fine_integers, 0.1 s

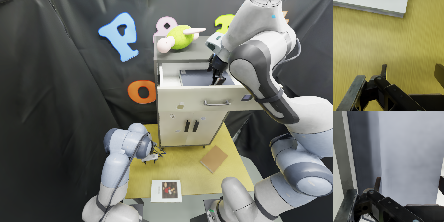R 473 -181 963, 42 2 -91, -91 0 -42, 88. L 390 181 133, -32 -4 -94, -15 99 1, 74. Camera -55 67 1309, 68 -4 -73, -6 -100 1
47329,-18108,96321,-19779,19687,-4141,8800,39020,18111,13280,2070,-28007,239,7433

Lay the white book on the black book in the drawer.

46979,-17832,99834,-19605,19511,-4352,8800,40411,20429,13636,2840,-27443,516,7373
